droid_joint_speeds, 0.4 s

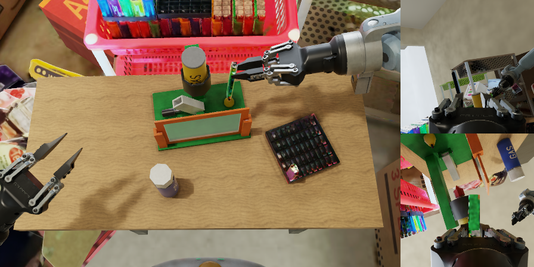R joints -139 -36 87 83 -84 -3 65, 486 -71 730, -4 98 -21, -94 4 33, 21. L joints -71 54 114 -129 -47 -22 45, 327 204 794, 66 -73 21, -67 -69 -28, 33. Camera 136 -29 1364, 34 4 -94, -1 -100 -4

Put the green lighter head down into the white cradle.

[0.04, 0.09, 0.00, 0.33, 0.35, 0.37, -0.22, 1.00, 0.06, 0.05, 0.00, -0.02, -0.01, 0.07, -0.12, 0.68]
